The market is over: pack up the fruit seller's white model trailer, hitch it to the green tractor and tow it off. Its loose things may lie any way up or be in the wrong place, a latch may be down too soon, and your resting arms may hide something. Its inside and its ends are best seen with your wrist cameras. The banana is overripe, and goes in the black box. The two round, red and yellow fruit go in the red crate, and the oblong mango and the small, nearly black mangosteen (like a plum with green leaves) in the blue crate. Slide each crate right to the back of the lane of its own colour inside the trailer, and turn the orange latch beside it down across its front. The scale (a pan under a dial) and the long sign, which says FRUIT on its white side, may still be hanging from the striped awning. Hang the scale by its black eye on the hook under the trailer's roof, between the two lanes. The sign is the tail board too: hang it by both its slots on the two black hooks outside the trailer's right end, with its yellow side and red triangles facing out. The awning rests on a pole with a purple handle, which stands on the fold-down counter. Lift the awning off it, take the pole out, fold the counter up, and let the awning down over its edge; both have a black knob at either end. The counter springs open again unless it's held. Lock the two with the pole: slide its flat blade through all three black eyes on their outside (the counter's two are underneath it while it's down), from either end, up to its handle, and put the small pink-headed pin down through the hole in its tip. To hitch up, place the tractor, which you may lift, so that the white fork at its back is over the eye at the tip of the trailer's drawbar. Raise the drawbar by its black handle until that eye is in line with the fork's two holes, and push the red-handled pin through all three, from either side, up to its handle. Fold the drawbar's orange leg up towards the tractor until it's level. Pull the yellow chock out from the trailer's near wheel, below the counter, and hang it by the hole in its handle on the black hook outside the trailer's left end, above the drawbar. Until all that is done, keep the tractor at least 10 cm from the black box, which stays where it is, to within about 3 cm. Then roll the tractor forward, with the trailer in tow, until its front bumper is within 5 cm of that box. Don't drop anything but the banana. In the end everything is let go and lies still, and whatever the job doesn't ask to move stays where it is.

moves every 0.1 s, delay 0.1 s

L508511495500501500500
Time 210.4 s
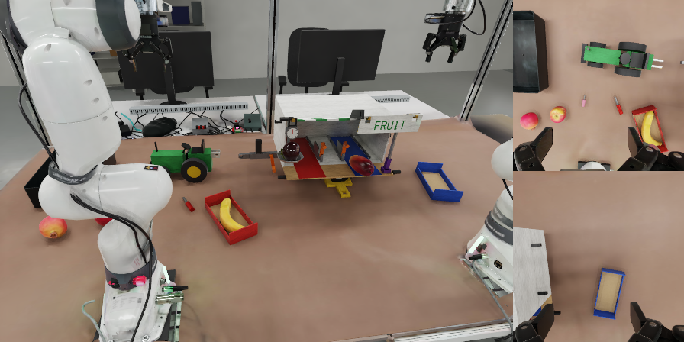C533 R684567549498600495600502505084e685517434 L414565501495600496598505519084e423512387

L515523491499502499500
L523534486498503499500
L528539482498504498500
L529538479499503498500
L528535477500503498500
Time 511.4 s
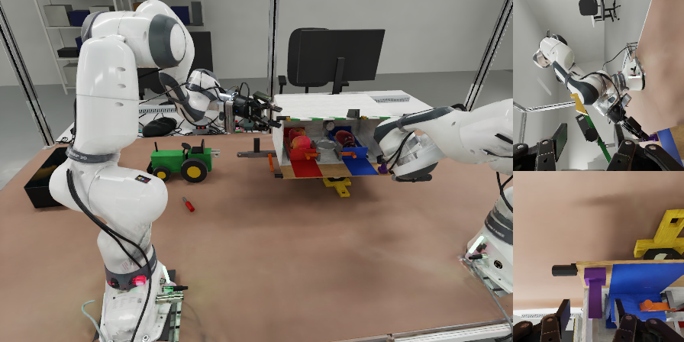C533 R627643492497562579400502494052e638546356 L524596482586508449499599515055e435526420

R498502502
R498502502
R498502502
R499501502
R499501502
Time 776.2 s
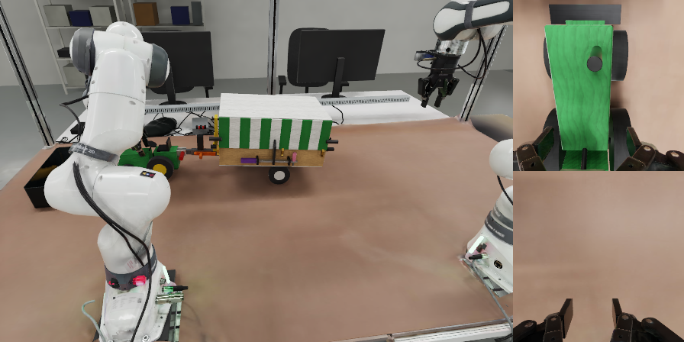C533 R660593501500600500599500514046e674515382 L384657533525597502493500600081e419539436

L493461494
L493454494
L493453494
L495460494
L497466495
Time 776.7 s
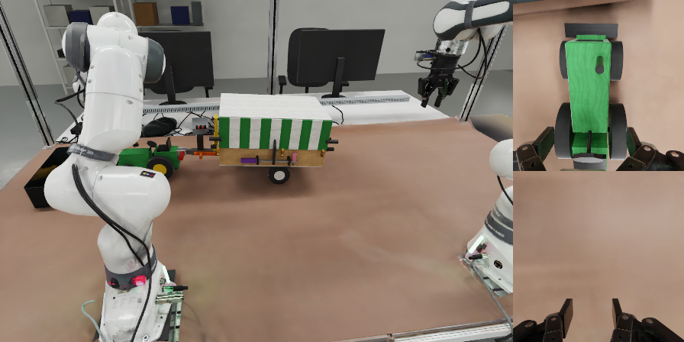C533 R660593501500600500599500514046e674515382 L380642532525597501492500600081e418536433

L500480495
L502490496
L504497496
L504499496
L504499496
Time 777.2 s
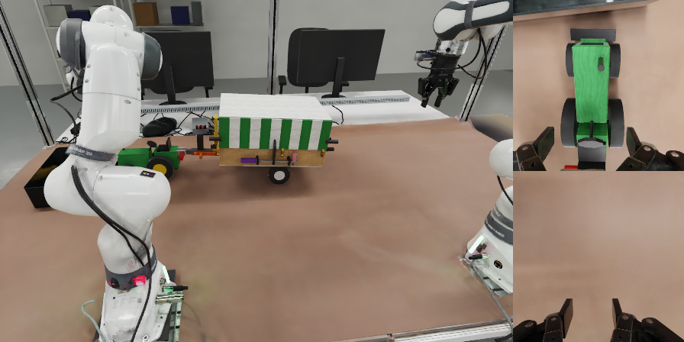C533 R660593501500600500599500514046e674515382 L379637532525597502492500600081e417534431

L504499496
L504499496
L504499496
L504499497
L503499498
L503499498
L502499498
L502499498
L502499498
L502499498
L502499498
L502499498
L502499498
L502499499
L502500499
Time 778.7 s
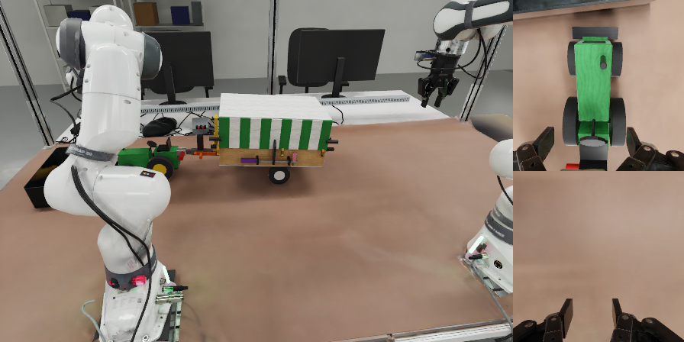C533 R660593501500600500599500514046e674515382 L379637531526597501492501600081e417534431

hold
hold
hold
hold
hold
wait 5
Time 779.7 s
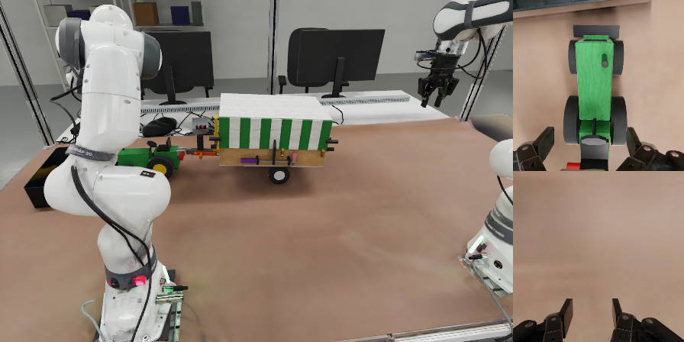C533 R660593501500600500599500514046e674515382 L380637531526597501492501600081e417533431

hold
hold
hold
hold
hold
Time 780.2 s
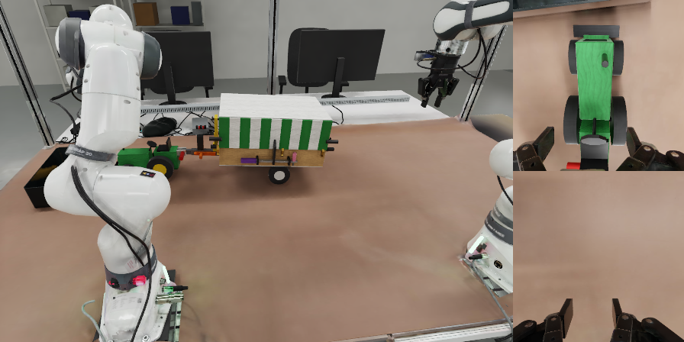C533 R660593501500600500599500514046e674515382 L380637531526597501492501600081e417533431

hold
hold
hold
hold
hold
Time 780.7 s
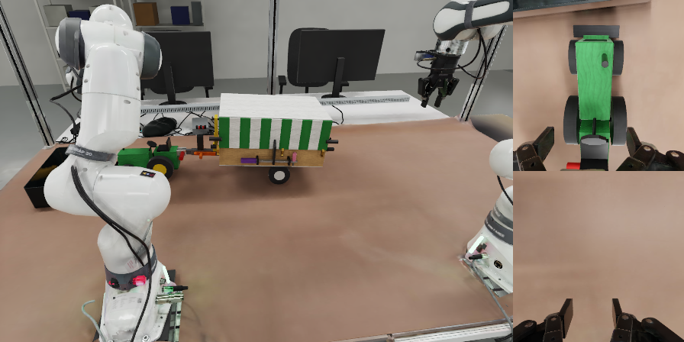C533 R660593501500600500599500514046e674515382 L380637531526597501492501600081e417533431

done
